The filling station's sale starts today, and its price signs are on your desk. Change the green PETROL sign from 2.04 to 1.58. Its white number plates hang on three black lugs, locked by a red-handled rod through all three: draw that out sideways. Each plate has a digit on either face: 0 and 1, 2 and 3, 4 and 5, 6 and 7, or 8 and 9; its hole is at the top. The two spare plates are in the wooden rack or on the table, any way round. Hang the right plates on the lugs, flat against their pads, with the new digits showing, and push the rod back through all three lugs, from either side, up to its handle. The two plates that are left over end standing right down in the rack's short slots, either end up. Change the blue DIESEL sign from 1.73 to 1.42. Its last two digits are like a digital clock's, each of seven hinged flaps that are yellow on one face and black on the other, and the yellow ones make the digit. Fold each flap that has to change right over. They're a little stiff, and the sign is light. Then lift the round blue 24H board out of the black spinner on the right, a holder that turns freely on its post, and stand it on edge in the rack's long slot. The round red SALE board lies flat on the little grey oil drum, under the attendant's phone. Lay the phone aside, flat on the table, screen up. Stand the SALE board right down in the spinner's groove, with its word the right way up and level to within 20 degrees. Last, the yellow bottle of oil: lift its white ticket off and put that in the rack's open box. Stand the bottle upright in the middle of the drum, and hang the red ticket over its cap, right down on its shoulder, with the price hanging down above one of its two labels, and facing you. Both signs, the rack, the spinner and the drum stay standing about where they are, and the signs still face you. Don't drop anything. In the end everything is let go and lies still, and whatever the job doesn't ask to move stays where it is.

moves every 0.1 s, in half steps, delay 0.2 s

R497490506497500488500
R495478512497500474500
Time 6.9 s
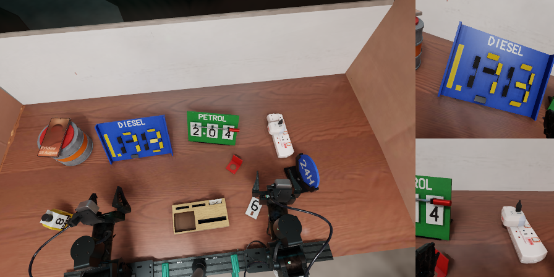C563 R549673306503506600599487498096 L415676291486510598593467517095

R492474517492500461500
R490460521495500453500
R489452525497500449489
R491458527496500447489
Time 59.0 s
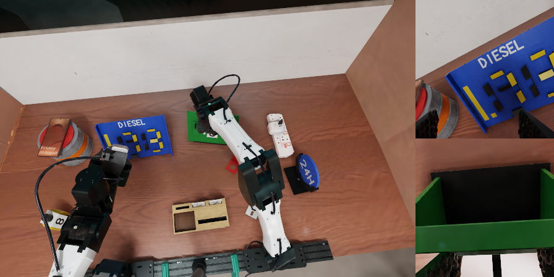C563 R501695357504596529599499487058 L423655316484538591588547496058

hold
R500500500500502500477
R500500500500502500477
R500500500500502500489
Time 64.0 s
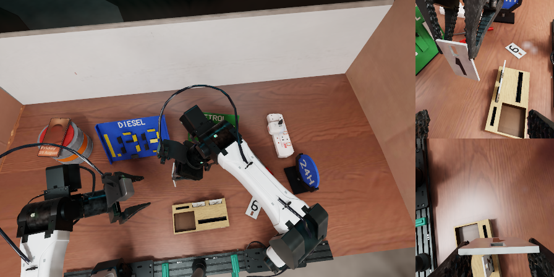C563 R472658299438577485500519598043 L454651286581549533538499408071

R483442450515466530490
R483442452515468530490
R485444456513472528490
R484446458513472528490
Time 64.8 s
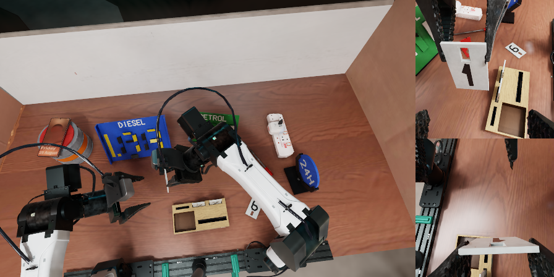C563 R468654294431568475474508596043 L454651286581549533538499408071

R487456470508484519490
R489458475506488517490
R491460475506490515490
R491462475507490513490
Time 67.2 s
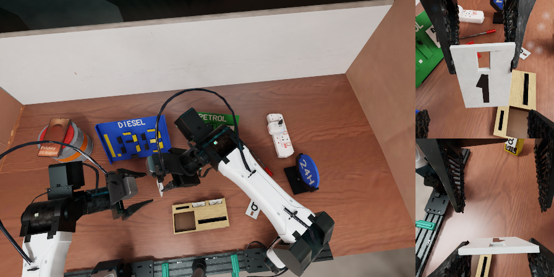C563 R465647289427561471463499593043 L457650288581548534536506407071

L516526500488496497500
L510522497490494497500
L510522497490494497500
L510524499492496497500
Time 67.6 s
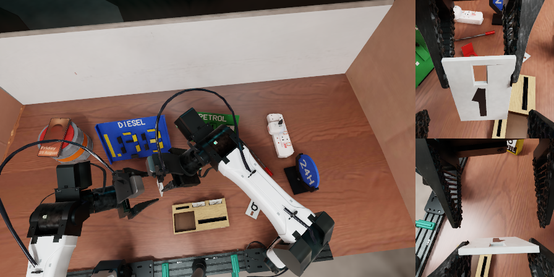C563 R465647289427562471463499593043 L460651289581548534536504407071

L512526499490496497500
L510526499492496499500
L506524497492496499500
L500520496492496499500
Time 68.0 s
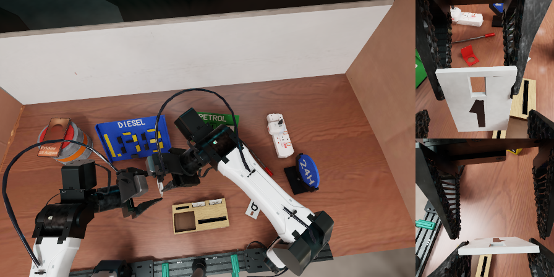C563 R465648289427562471463500593043 L462652289581548534536504407071

L498518496494496499500
L498518496494496499500
L498518498
L498518498
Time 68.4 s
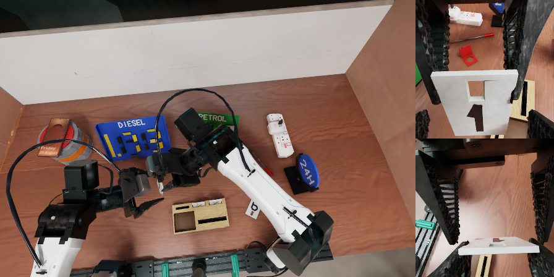C563 R465648289427562471463500593043 L463652289581548533537502407071

L498514498
L498508498
hold
hold
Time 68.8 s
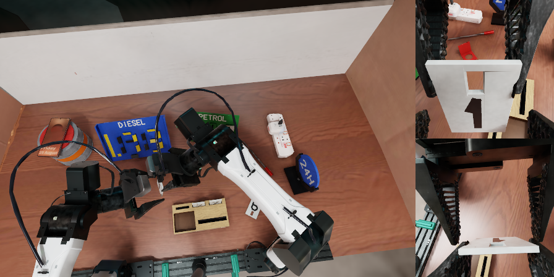C563 R465648289427562471463500593043 L463655289581549533538500408071

hold
hold
L500500500500500500464
L500500500500500500464
L500500500502500500483
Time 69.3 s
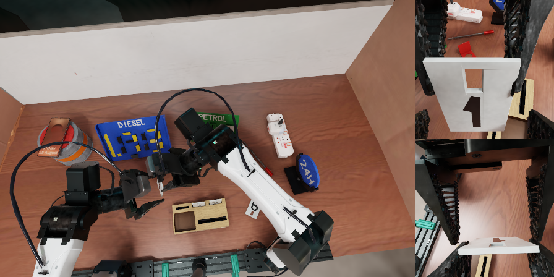C563 R465648289427562471463500593043 L463655289581549533538500408062

L500500500500500500493
L500500500500500500493
L500498500500500500492
hold
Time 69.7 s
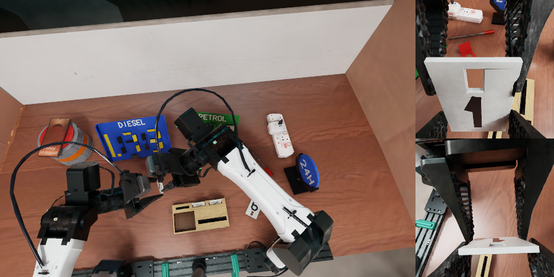C563 R465648289427562471463500593043 L463655289581548534538500408043

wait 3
R502508504496502498516
R503516508494502495516
R513508513494502495510
R523496515494502497500
R542472525
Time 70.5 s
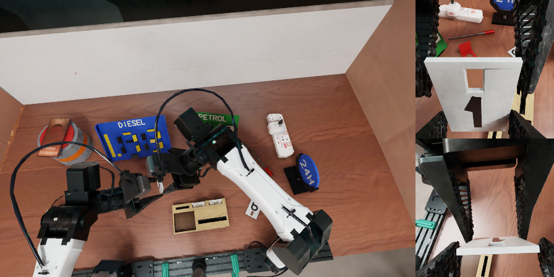C563 R465649289428562470463502593058 L462655289581549534539500408043

R557456532504502504500
R566468537520508502500 L500500502
R572486538534514500500 L500504502498502500490
R562496523530512497500 L500504502
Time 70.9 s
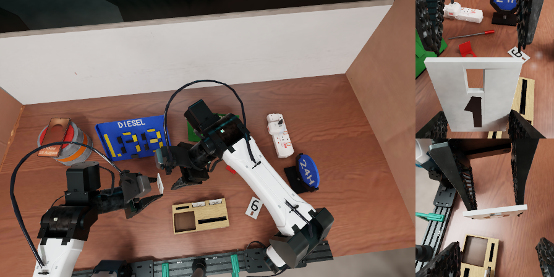C563 R473645292429564471467506594058 L462655289581549534539500408043

R569500515531516493500 L516520522493496507490
R570510520531518491500 L532536540491490513490
R568520521525520489500 L535544546484486516490
R568520519526522487500 L527558551478474518490
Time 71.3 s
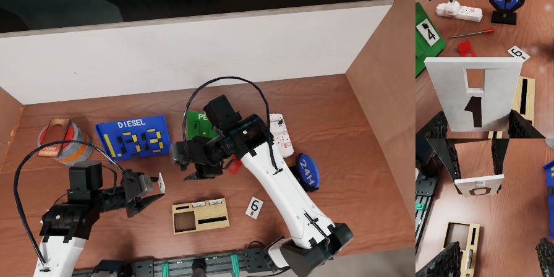C563 R481643297427567487474491596058 L464656290580550533537501407043

R568522519526522487500 L521564563480466518490
R571522518524524486500 L519564566482462516490
R574522518524526484500 L513574568478456516490
R576524518526528485500 L509578569480450516490
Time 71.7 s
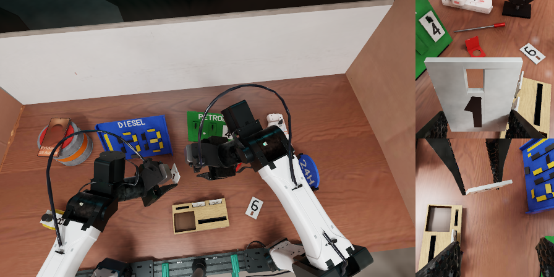C563 R491645301430571504485479597058 L471661298574557536544501410043

R571524516522524484500 L504570561485454512490
R575524514522528484500 L499570562487450511490
R581526517524530482500 L497570568489448511490
R569526511520526484500 L494562554489456509490
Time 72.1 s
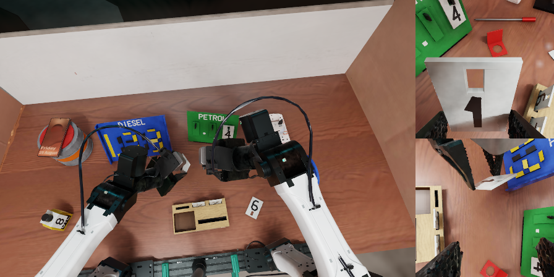C563 R501646304435573523496466594058 L475670308563563546560499420043

R564514507519524488500 L490566555491452509490
R560506506523522490500 L491562563497448506490
R548508503517518492500 L491556547495458506490
R530510499509510493500 L488554553498454504490
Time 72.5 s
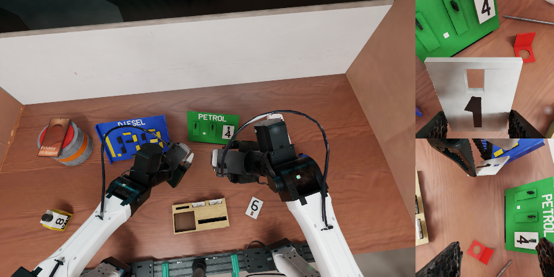C563 R510647307442571540505455589058 L477677318550565556575500434043

R518516500503506494500 L493540568506448501490
R516520502501504494500 L496550576506442499490
R514520502498504496500 L492558578506438499490
R514520500500504496500 L497548580510438497490
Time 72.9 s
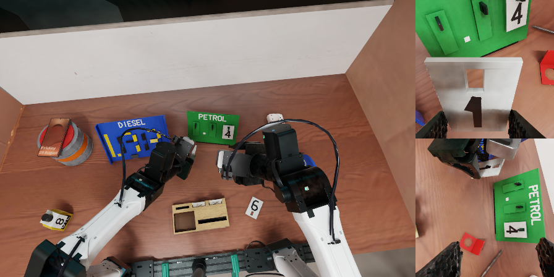C563 R513645307445569546509449586058 L479684326538565566587500450043

R510514499 L502534577513444495490
R506506499 L501522564513452495490
L500512558513464495490
L502504553513472495490
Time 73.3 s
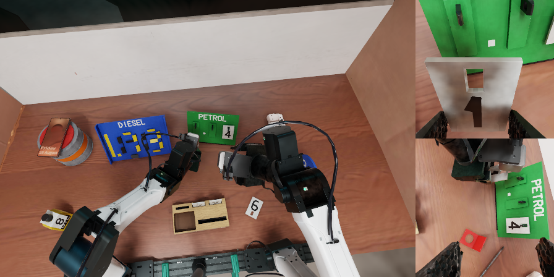C563 R514648307447571547509450586058 L481695336521563575596501473043

L505502547510480497490
L506502539508484497490
L503500532508488499490
L501500530506492501490
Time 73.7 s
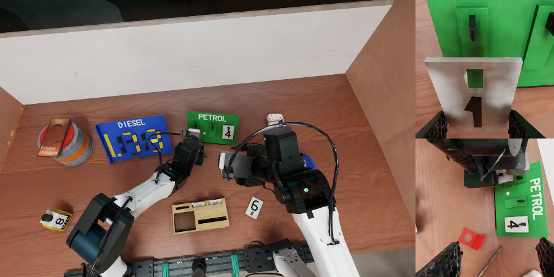C563 R515648307447571547509449586058 L482698343513561579599500484043

L499500530506494501490
L497502530504494500490
L495504530504494500490
L495502528504494500490
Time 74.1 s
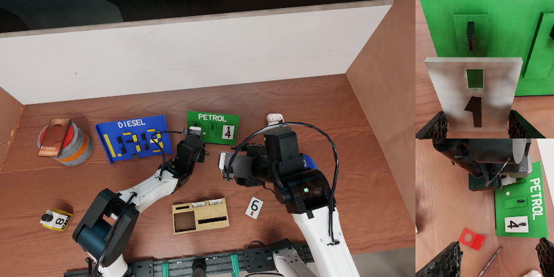C563 R515648307447570548509449586058 L483699345512560579599499486043

L493500523504494500490
L492498521504494500490
L490496519504494500490
L490496519504494500490
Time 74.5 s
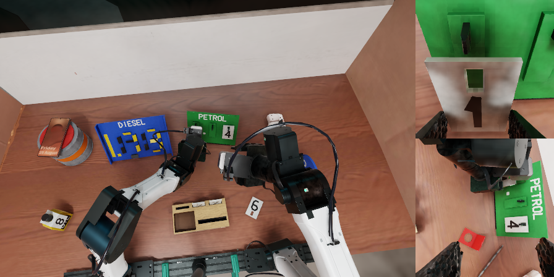C563 R515648307447570548509449586058 L483700346512560579599499486043

L490498519504494500490
L490498515504496502490
L491498511
L493498505
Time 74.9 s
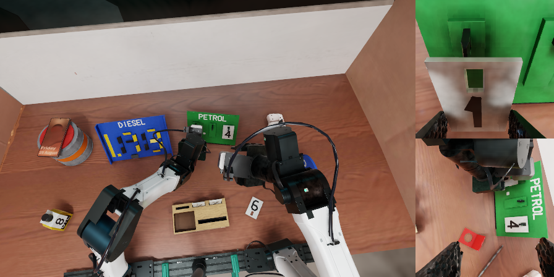C563 R515648307447570548509449586058 L483700348511559580599499487043

L498496504
hold
hold
hold
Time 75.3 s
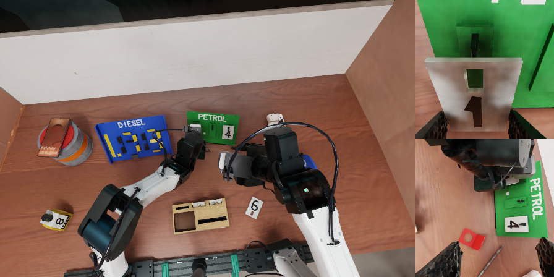C563 R515648307447570548509449586058 L482699349510559580599500488043

L500504504
L501506510
L501508512
L501506512
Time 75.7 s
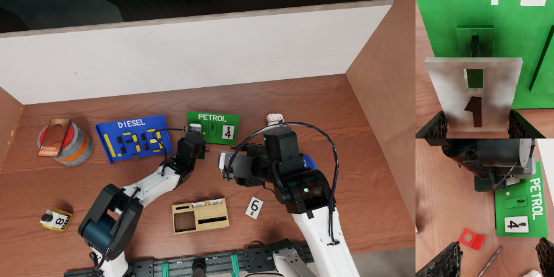C563 R515648307447570548509449586058 L482699349510558581599500488043

L503504510
L505504511
L505504511
L505506509
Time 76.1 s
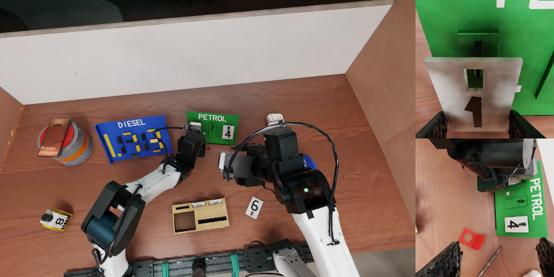C563 R515648307447570548509449586058 L482700351509558581599501489043

L503504506
L506502503
L506500501
L504502498
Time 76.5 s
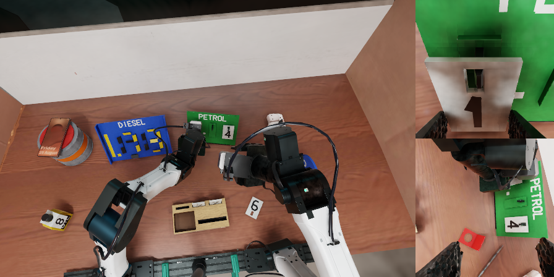C563 R515648307447570548509449586058 L482701353508558581599501489043

L504502498
L504502498
L504504498
L504502498
L504502498
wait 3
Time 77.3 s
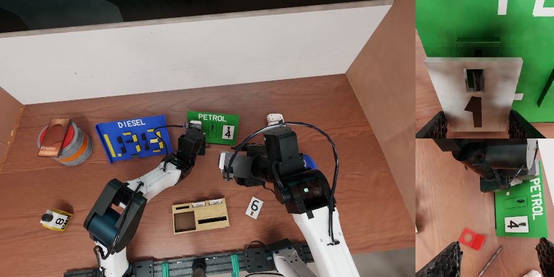C563 R515648307447570548509449586058 L482701353509558581599501489043

hold
L502502504
L501506510
L501504510
L499504512
L500504514
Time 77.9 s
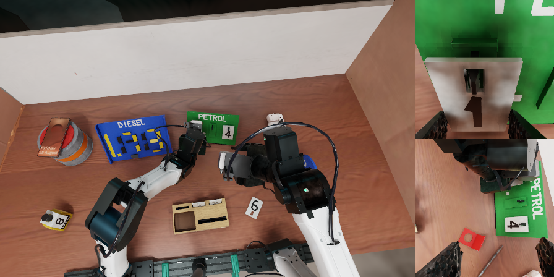C563 R515648307447570548509449586058 L483702354509558581599500488043

L501502510
L501504510
L501504512
L501504510
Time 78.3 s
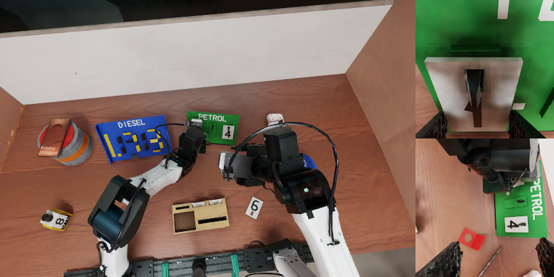C563 R515648307447570548509449586058 L483702356509558581599500488043

L499502506
hold
hold
hold
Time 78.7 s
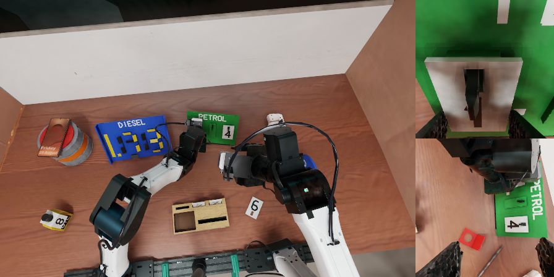C563 R515648307447570548509449586058 L483703357509558581599500488043

R520500500506508497500 L498494498502498500516
R540500500515516494500 L497486492502496500516
R564504503521528490500 L496480479502496500510
R578510506524534486500 L497472470
R586520507522538482500 L495460451
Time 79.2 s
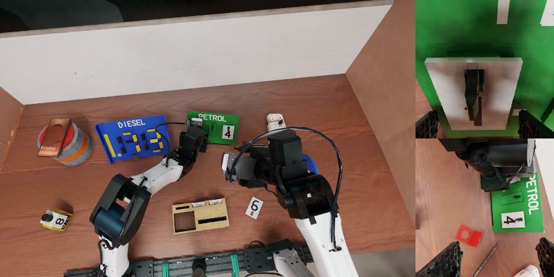C563 R518648307450568553513445582058 L483703357509558581599500488058

R588524507520540482500 L491450437
R582522507518538482500 L525454436
R576520504516536484500 L557468442
R564518503512532485500 L566488447500498498500
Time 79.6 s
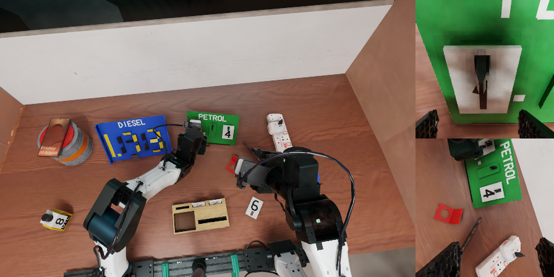C563 R530650307465562571523433570058 L482699353509559581599501489058

R564518501511532487500 L569484457
R564514499511532487500 L570476469504492496500
R563514497511532487500 L571476473504490496500
R557512496509528489500 L571488477502492498500
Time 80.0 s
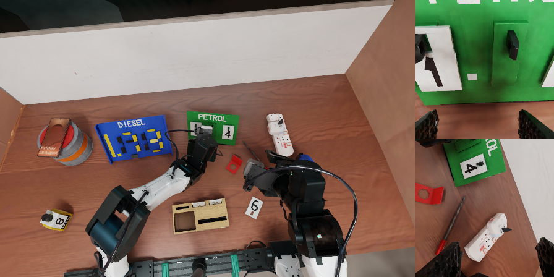C563 R540652307480556580529425559058 L493697346511559580599501486058

R548514499507524491500 L560494484502492500500
R542512499505522492500 L551492489504494500500
R534510500503518492500 L543492491504494500500
R528506499503514494500 L531492489504494500500
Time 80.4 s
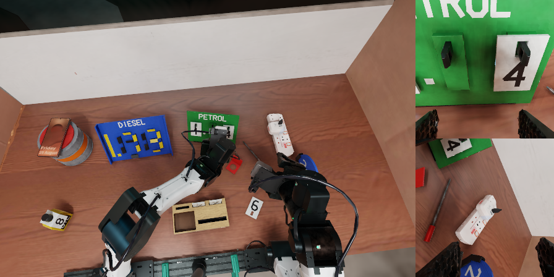C563 R547653306492551586533420551058 L506695344511558580599500486058

R520504500500512496500 L523500494502494500500
R514502500500508496500 L516506498
R510502501500506496500 L516510502
R508502501 L514512500
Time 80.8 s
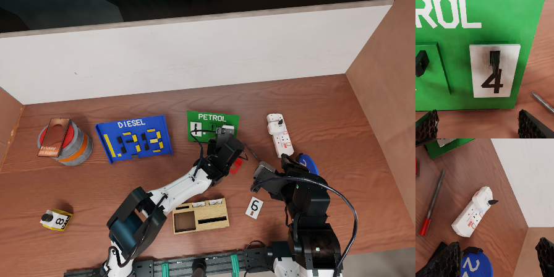C563 R550654306498550587534419548058 L511693344511557581599499487058

R508502501 L514510500
R506500501 L514508498
R506500501 L514508498
L511506493
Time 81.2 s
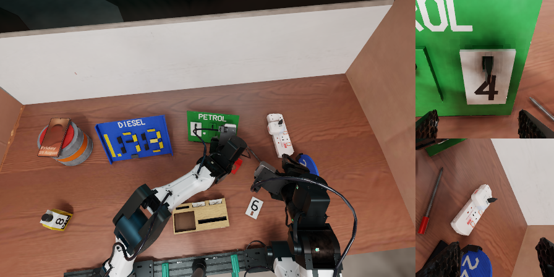C563 R550655306499550587534418547058 L513695346511557581599499487058

L507506491
L505504488
L503502488
L503502486
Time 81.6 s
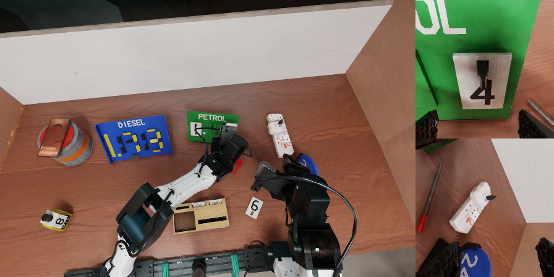C563 R551655306501550587534418547058 L514695347511557581599499487058

L503504486
L503502488
L501502492
L498504498
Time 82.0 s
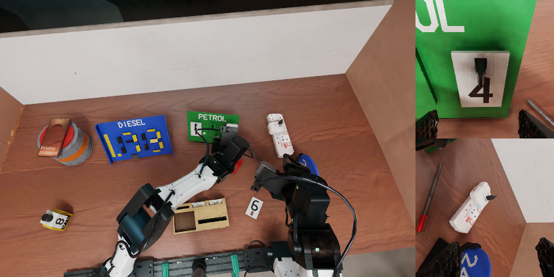C563 R551655306501550587533418547058 L515695347510557582599500488058

L496502500
hold
hold
hold
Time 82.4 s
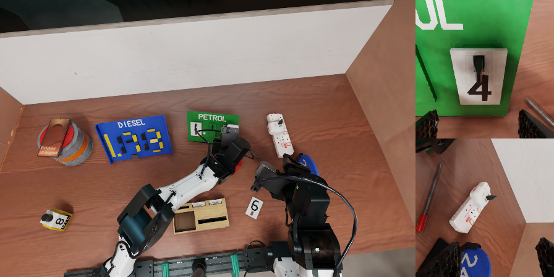C563 R551655306501550587533418547058 L515695346509557582599500489058

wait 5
L497512512
L495518524
L497522530502500500500
L504518535
L506504537
L508494535504502496500
L507488529504502496500
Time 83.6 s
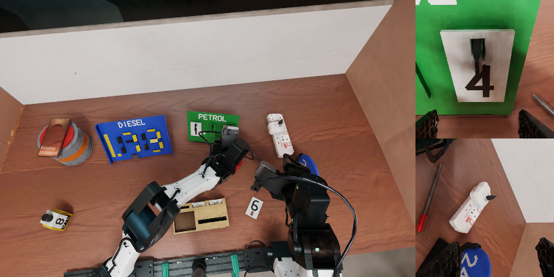C563 R551655306501550587533418547058 L515701347508558581599502489058

L505490529504502496500
L503494530
L501498532
L501496530
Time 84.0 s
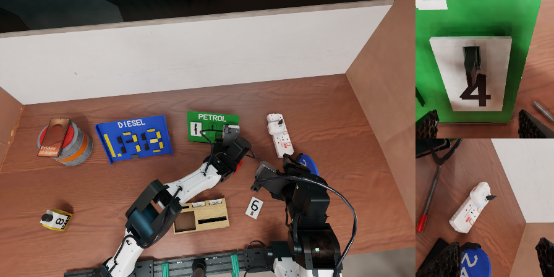C563 R551655306501550587533418547058 L516702349508558581599502489058

L501492526
L504486523503502494500
L504486521503502494500
L504486521503502494500
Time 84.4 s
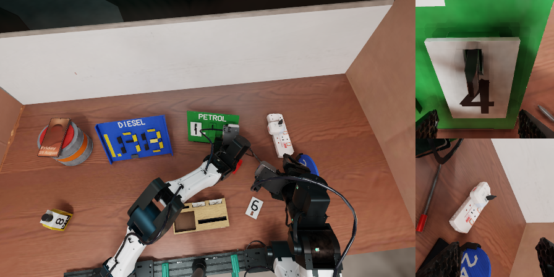C563 R551655306501550587533418547058 L515703351507558581599503489058

L500492516
L501496508
hold
hold
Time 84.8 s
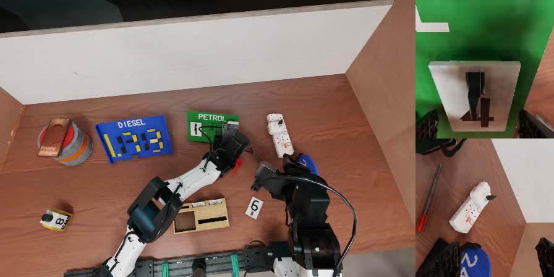C563 R551655306501550587533418547058 L516702353509557582599500489058

hold
hold
L500500500500500500477
L500500500500500500477
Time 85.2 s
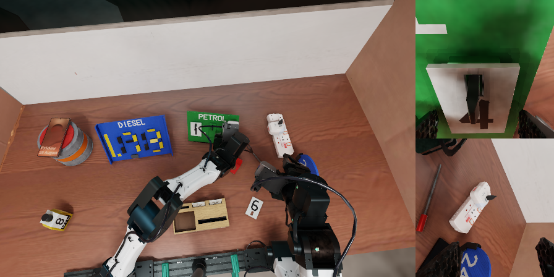C563 R551655306501550587533418547058 L516702353510557582599500488058

L500500500500500500489
L500500500500500500493
L500500500500500500493
L500500500500500500493
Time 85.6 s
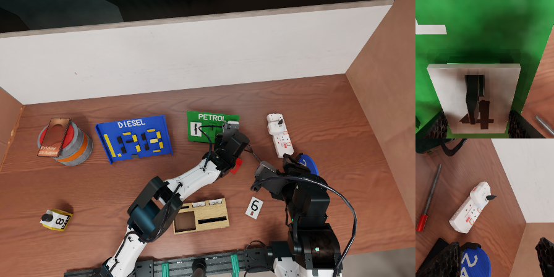C563 R551655306501550587533418547058 L516702353510557582599500488043

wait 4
L498488496502498498490
L497478490
L498474480
L497470472504498498490
L494468463
L490466459
